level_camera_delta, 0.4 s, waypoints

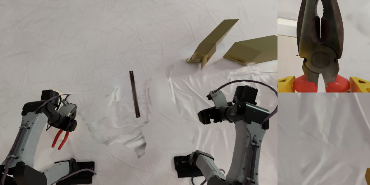R 335 685 192, -11 95 31, 95 1 31, 93. L -368 773 151, 1 100 -5, 95 -3 -30, 54. Camera 886, 0 92 39, 100 0 0

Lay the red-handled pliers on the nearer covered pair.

R500500500500500500501 L453498510505518501479
